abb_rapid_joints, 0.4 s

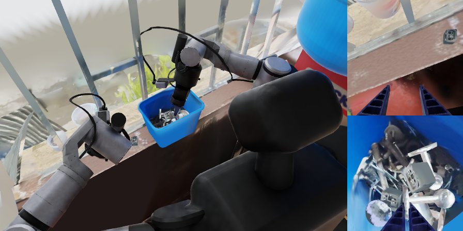R joints -97 -33 62 -54 -100 87 -94, 469 -12 122, -2 34 -94, 73 -64 -24, 7. L joints -47 90 -27 -130 71 78 47, 406 285 155, 53 0 -85, -24 -96 -15, 41. Camera -90 274 884, 56 -28 -78, -45 -89 0
T_ROB_R: MoveAbsJ [-96.7,-33.1,62.0,-54.3,-100.3,86.9,-93.6], vmax, fine, tool0;
T_ROB_R: g_MoveTo 6.7;
T_ROB_L: MoveAbsJ [-47.2,90.1,-27.2,-130.5,71.4,78.1,47.5], vmax, fine, tool0;
T_ROB_L: g_MoveTo 41.0;

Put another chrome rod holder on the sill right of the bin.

T_ROB_R: MoveAbsJ [-102.5,-36.0,59.7,-52.8,-103.0,92.9,-93.3], vmax, fine, tool0;
T_ROB_R: g_MoveTo 0.0;
T_ROB_L: g_MoveTo 40.2;
